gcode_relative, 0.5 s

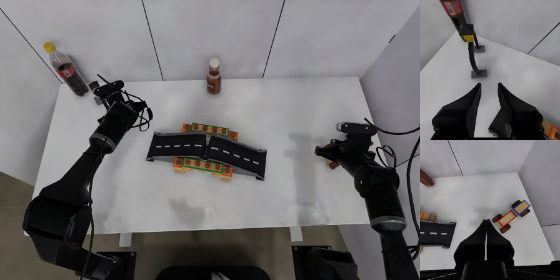R 301 -344 183, 70 -7 -71, -11 -99 -1, 0. L 448 278 142, 55 27 -79, 44 -90 -1, 31. Camera 2 13 852, 43 -1 -90, -2 -100 0

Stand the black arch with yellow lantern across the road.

T1 G91 G1 X0.0 Y0.4 Z-0.4 A-0.1 B-0.1 C-0.2 S0.0
T2 G91 G1 X7.1 Y26.4 Z-16.7 A0.4 B-0.4 C2.5 S32.2
